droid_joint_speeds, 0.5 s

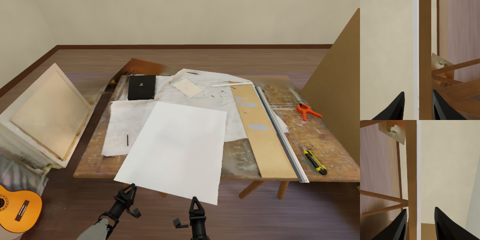R joints 4 -10 43 68 63 -31 -38, 484 -5 6, 100 6 0, 0 0 100, 31. L joints 1 31 -28 -58 -68 -18 -43, 554 293 1, 88 -48 -1, -1 0 -100, 32. Torso joints -205. Base. Camera 158 58 850, 71 0 -70, -1 -100 -1

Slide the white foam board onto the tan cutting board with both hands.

[-0.06, 0.05, 0.00, -0.08, 0.00, 0.00, 0.01, 0.64, 0.05, -0.03, -0.01, 0.05, -0.01, -0.01, 0.00, 0.64, 0.000, 0.000, 0.000, 0.000]
